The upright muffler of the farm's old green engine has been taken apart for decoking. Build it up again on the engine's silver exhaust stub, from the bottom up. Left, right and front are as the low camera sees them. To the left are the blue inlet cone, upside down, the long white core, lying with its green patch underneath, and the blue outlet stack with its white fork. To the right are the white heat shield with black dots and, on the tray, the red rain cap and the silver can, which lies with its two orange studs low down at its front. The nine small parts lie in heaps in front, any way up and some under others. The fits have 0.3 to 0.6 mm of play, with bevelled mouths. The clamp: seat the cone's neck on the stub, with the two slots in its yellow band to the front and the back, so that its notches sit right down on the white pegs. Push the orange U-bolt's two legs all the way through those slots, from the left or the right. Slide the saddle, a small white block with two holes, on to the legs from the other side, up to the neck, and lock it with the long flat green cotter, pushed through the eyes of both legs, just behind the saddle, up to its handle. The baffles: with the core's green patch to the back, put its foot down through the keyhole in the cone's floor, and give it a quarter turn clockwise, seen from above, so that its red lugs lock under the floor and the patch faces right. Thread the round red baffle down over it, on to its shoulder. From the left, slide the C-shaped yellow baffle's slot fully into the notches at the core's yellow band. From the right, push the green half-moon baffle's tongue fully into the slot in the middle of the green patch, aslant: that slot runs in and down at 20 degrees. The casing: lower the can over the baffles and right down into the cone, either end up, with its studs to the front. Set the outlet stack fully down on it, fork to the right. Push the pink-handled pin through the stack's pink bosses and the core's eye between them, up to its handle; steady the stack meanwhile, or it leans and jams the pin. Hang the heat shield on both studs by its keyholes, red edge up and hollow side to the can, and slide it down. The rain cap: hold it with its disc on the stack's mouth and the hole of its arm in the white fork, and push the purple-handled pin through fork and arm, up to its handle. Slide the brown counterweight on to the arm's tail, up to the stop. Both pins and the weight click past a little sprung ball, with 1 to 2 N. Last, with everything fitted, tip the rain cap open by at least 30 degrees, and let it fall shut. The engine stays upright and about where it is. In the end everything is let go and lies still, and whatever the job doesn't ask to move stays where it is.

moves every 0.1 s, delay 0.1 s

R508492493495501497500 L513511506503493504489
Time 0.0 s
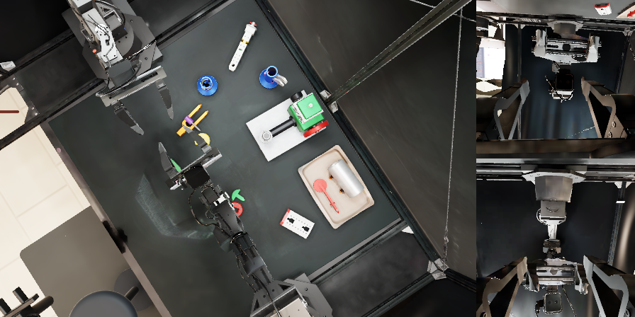C588 R458720273442501581419501442067 L455707274546525415586510550066

R516485487490501494500 L525523513506486508489
R527471475487502492500 L537536523510478512494
R536467466485503491500 L543544531512474514500
R543472456483503490500 L541548539513472516500
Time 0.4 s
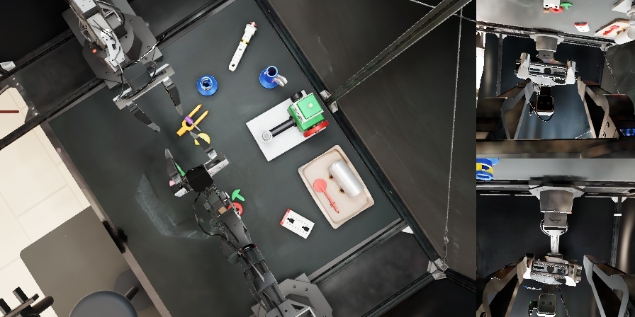C588 R466717266445521581418501443067 L465718280559539429572515568056

R546477451482504490500 L537548544513471516500
R549485447482504490500 L529548548514471516500
R548491443482504491500 L523547550515472516500
R548497442483504491500 L516542551514473515500
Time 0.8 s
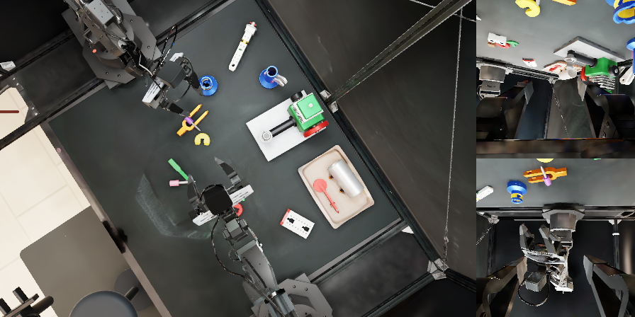C588 R483711248453545576415500447067 L476737296567563460541513590056

R548501442484505491500 L511538551513475514500
R547506441484505491500 L507525537510482510500
R545510441484505491500 L503516526507487507500
R545513441484505492500 L503505512503493503500
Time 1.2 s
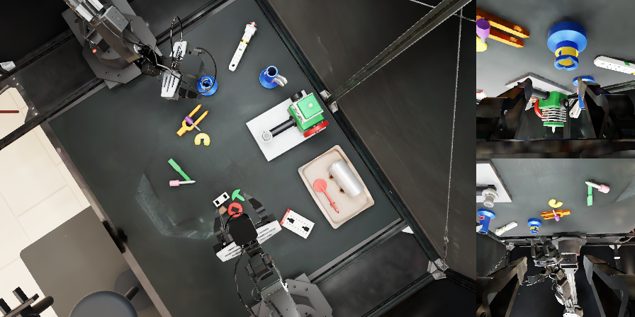C588 R500712227463564568412500452067 L477749311563577486517504598056

R544516441484505492500 L504498505501497500500
R541518444485505493500 L505495501
R537519447486505493500 L506495500
R526515461489504495500 L506495499
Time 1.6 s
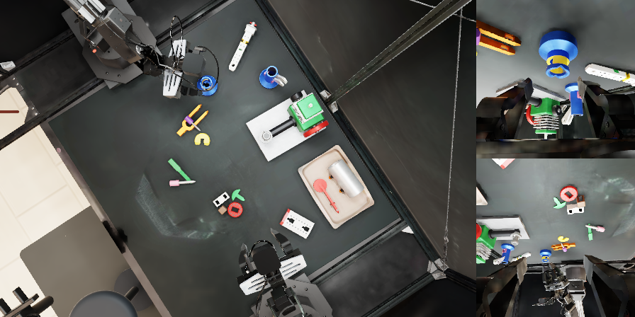C588 R514717206473577557409500458067 L477750312562578489515503599056

R517512474492503496500 L506495499
R508507488495502498500 L505495499
R503505496497501499500 L503496500
R500503500 L502498500
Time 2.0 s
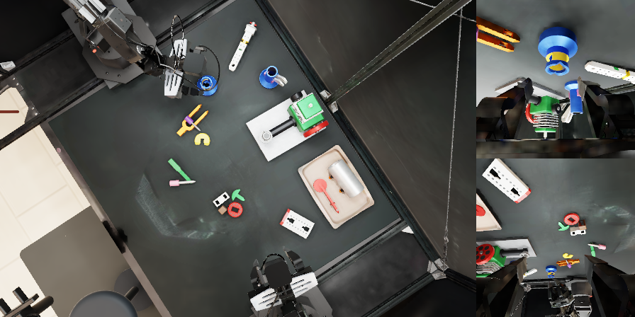C588 R519719200477581554408500460067 L478749312563577489514503599056

R499504501 L501498499
R499503501
R499502501
R499502501
hold
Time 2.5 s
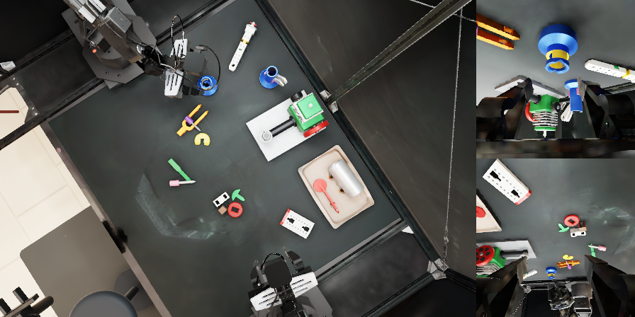C588 R519720199477582553408500460067 L479749312563577489514503599056

hold
hold
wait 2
L501506501
L503513501
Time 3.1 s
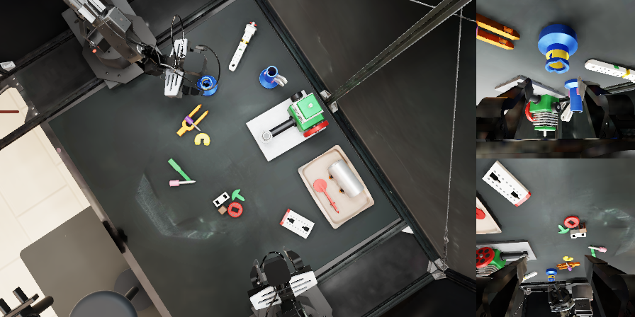C588 R519720200477582553408500460067 L479749312564576488514503599056

L502512501
L499514503
L497516504
L497517504
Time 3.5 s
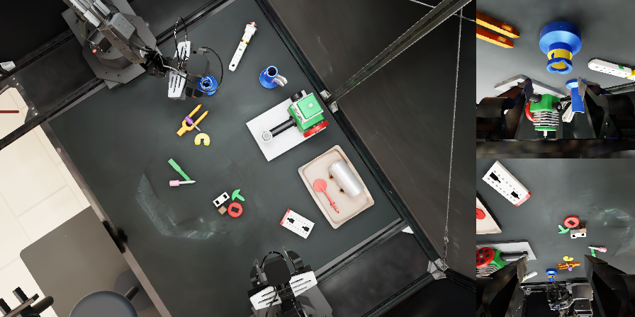C588 R519720200477582553408500460067 L481751311564576488514504599056

L496514504
L496513505
L495514505
L495515505
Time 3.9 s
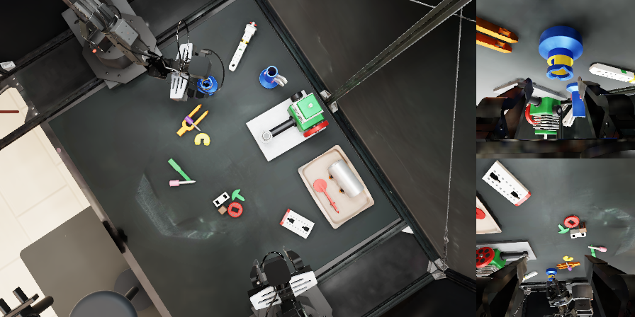C588 R519720200477582553408500460067 L482754310564575487514504599056

L495513505
L495511505
L495511505
L494510505
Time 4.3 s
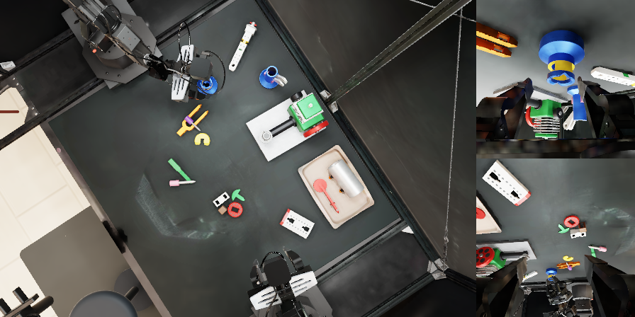C588 R519720200477582553408500460067 L482756310564575487515504599056

L494509506
L494507506
L493507506
L493507505
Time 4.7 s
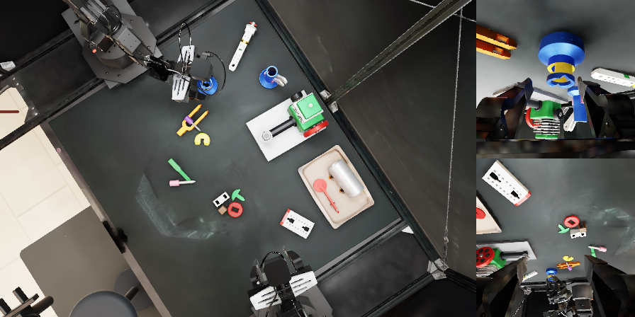C588 R519720200477582553408500460067 L482756310564576487515504599056

L494506505
L495505504
L497504503
L498502501500499500460
